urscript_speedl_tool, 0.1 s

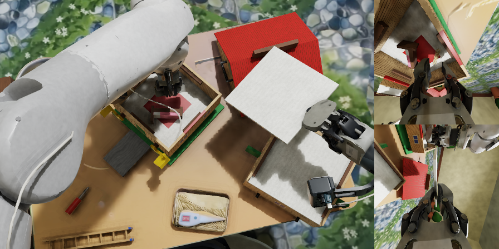R 208 753 214, -71 30 63, -23 -95 19, 5. L -38 877 312, 0 100 0, -22 0 98, 26. Camera 949, 0 97 25, 100 0 0

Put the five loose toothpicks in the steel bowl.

speedl(in_tool([0.000, 0.000, 0.000, 0.00, 0.00, 0.00]), a=5) # right
rq_move(255) # right
speedl(in_tool([-0.007, -0.003, 0.028, 0.00, 0.00, 0.00]), a=5) # left
rq_move(203) # left
